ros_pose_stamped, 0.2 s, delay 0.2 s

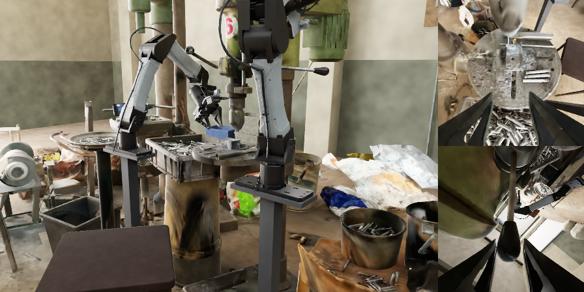R 196 -128 634, 15 97 -20, -75 -2 -66, 43. L 333 185 243, -12 -70 -71, -99 17 0, 59. Camera -733 -772 486, 73 64 -22, 66 -75 0
right_pose: {position: {x: 0.1956, y: -0.1276, z: 0.6337}, orientation: {x: -0.683, y: 0.365, z: 0.211, w: 0.596}}
right_gripper: {position: 0.0428}
left_pose: {position: {x: 0.3326, y: 0.1851, z: 0.2428}, orientation: {x: 0.596, y: -0.705, z: 0.247, w: 0.293}}
left_gripper: {position: 0.0586}

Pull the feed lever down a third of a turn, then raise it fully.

right_pose: {position: {x: 0.1865, y: -0.1243, z: 0.6268}, orientation: {x: -0.695, y: 0.341, z: 0.193, w: 0.604}}
right_gripper: {position: 0.0293}
left_pose: {position: {x: 0.3326, y: 0.1856, z: 0.2422}, orientation: {x: 0.597, y: -0.706, z: 0.246, w: 0.292}}
left_gripper: {position: 0.0590}
